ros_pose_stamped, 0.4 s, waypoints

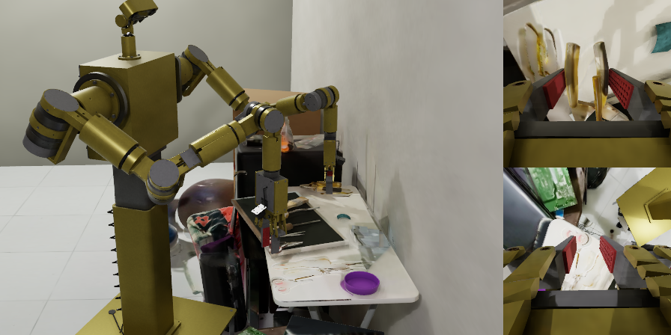R 542 -244 115, 0 0 -100, -80 59 0, 35. L 573 345 65, 1 12 -99, 19 -98 -11, 58. Camera 983 -1618 864, -32 88 -34, 94 34 0
right_pose: {position: {x: 0.5416, y: -0.2441, z: 0.1153}, orientation: {x: 0.450, y: -0.893, z: 0.001, w: 0.002}}
right_gripper: {position: 0.0347}
left_pose: {position: {x: 0.5728, y: 0.3453, z: 0.0652}, orientation: {x: -0.994, y: -0.093, z: -0.010, w: 0.058}}
left_gripper: {position: 0.0583}

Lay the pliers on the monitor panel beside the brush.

right_pose: {position: {x: 0.5417, y: -0.2442, z: 0.1153}, orientation: {x: 0.451, y: -0.893, z: 0.001, w: -0.002}}
right_gripper: {position: 0.0365}
left_pose: {position: {x: 0.4942, y: 0.3276, z: 0.0752}, orientation: {x: -0.953, y: -0.300, z: -0.006, w: 0.049}}
left_gripper: {position: 0.0179}
